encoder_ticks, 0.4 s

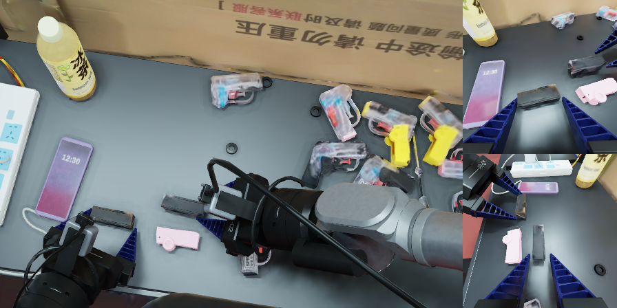R joints -70 -43 105 -94 9 -1 -22, 298 50 38, 7 78 -62, 100 -9 0, 36. L joints -2 60 -71 -117 -57 51 -13, 254 194 21, 79 -21 -57, -26 -97 0, 77. Camera 144 -16 1139, 22 3 -98, 15 -99 0
1252,1563,3247,981,2148,2033,1799,36,2030,2728,1237,715,1404,2623,1895,77

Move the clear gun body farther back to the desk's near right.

1197,1498,3232,904,2100,2099,1846,54,2069,2817,1236,570,1409,2671,1928,80
